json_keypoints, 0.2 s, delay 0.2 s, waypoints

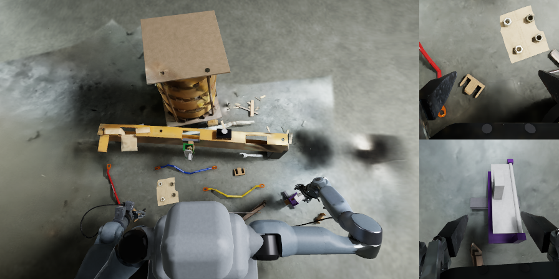R 217 -598 150, 0 -1 -100, -86 -51 0, 72. L 154 378 234, 43 -7 -90, -15 -99 0, 101. Camera 57 -22 1546, 36 -2 -93, -2 -100 1
{"right": {"points": [217.2, -597.8, 269.7, 256.7, -575.0, 149.5, 177.2, -621.9, 150.0]}, "left": {"points": [102.7, 385.8, 342.1, 145.1, 318.0, 234.0, 163.5, 438.0, 234.1]}}

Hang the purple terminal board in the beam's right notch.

{"right": {"points": [203.2, -610.7, 261.8, 244.1, -587.9, 142.0, 162.0, -630.7, 141.6]}, "left": {"points": [102.2, 385.6, 342.2, 144.5, 317.9, 234.0, 163.0, 437.9, 234.3]}}
